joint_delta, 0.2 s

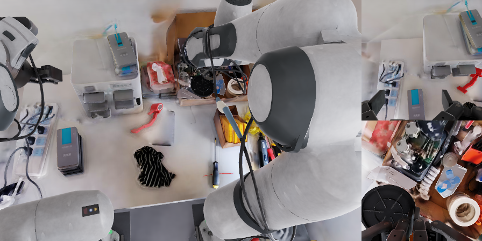R joints 8 -3 -10 -143 -1 144 -32, 481 -231 169, 6 0 -100, 52 -86 3, 5. L joints 8 -63 5 -164 -2 128 11, 345 278 377, 45 -1 -89, -1 -100 1, 89. Camera -91 5 934, 47 -11 -88, -12 -99 7

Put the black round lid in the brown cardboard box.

R485552484553531526434495
